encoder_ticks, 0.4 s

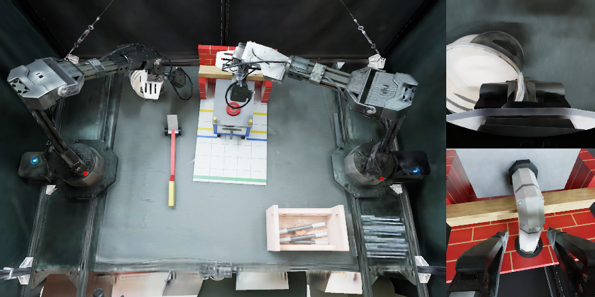R joints -26 18 -12 -22 68 -104, 293 -41 180, 44 8 -89, 7 99 13, 51. L joints 47 13 21 12 68 37, 270 278 43, -2 27 -96, -100 -7 0, 7. Camera -256 16 965, 33 -1 -95, -1 -100 1
1747,2258,1913,1799,2817,866,51,2582,2198,2283,2179,2820,2466,7

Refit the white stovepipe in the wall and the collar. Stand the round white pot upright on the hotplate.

1750,2250,1916,1800,2818,869,52,2564,2143,2242,2164,2891,2492,0
